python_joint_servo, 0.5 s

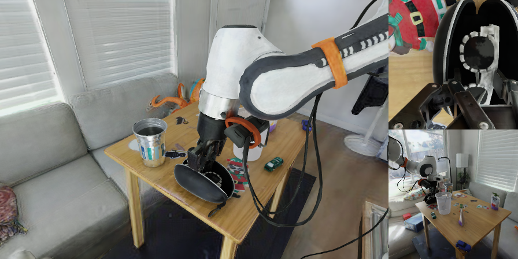R joints 32 4 -12 -118 8 129 19, 554 223 51, 9 15 -99, 5 99 15, 44. Camera 338 592 441, 47 -71 -53, -83 -56 1
arm.servo_j([0.556, 0.064, -0.210, -2.059, 0.148, 2.257, 0.340])
arm.gripper.move(0.044)

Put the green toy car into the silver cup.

arm.servo_j([0.555, 0.035, -0.210, -2.103, 0.172, 2.289, 0.313])
arm.gripper.move(0.059)
